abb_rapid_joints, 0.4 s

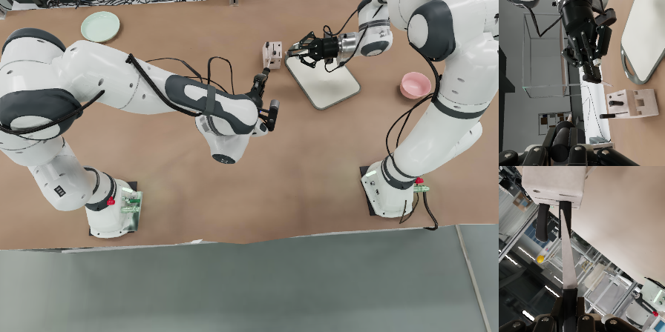R joints 25 20 -17 -134 99 97 -13, 470 -195 199, 3 99 -15, -75 -8 -65, 16. L joints -57 14 -22 -129 117 116 -53, 314 -73 278, 90 -42 -16, -14 6 -99, 16. Camera -286 18 1078, 33 -2 -94, -7 -100 0
T_ROB_R: MoveAbsJ [25.3,19.9,-17.2,-133.7,99.5,96.8,-13.1], vmax, fine, tool0;
T_ROB_R: g_MoveTo 16.3;
T_ROB_L: MoveAbsJ [-56.7,13.9,-22.2,-128.6,117.4,115.5,-52.6], vmax, fine, tool0;
T_ROB_L: g_MoveTo 15.6;

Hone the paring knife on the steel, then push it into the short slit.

T_ROB_R: MoveAbsJ [25.8,21.6,-17.3,-131.9,101.7,96.5,-11.1], vmax, fine, tool0;
T_ROB_R: g_MoveTo 0.1;
T_ROB_L: MoveAbsJ [-56.7,14.0,-22.2,-128.5,117.4,115.6,-52.6], vmax, fine, tool0;
T_ROB_L: g_MoveTo 0.0;
